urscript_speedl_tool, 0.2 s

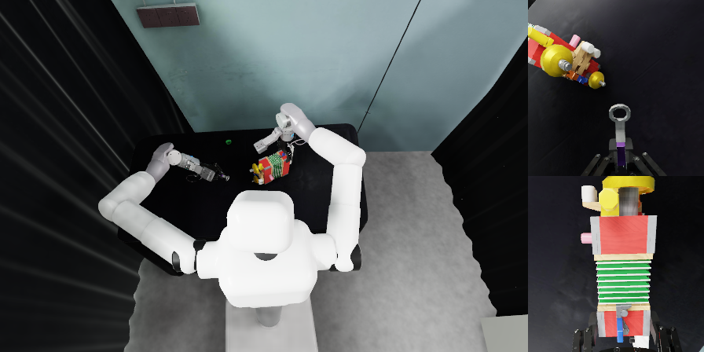R 94 1119 729, 0 100 0, -48 0 88, 60. L -197 1163 644, 68 73 6, -42 46 -79, 11. Camera 1278, 0 88 48, 100 0 0

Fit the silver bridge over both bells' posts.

speedl(in_tool([0.000, 0.000, 0.000, 0.00, 0.00, 0.00]), a=5) # right
rq_move(186) # right
speedl(in_tool([0.066, -0.028, 0.024, 0.36, 0.31, -0.51]), a=5) # left
rq_move(255) # left
